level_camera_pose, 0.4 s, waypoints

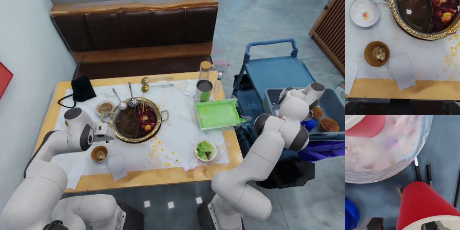R 834 1064 714, 20 97 11, -5 -10 99, 37. L -414 902 418, 2 100 0, 99 -2 11, 78. Camera 1258, -2 84 54, 100 2 0
R709766429520597511495490599037 L397726354502600500599498511078

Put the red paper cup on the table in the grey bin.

R703727423520597511495489599037
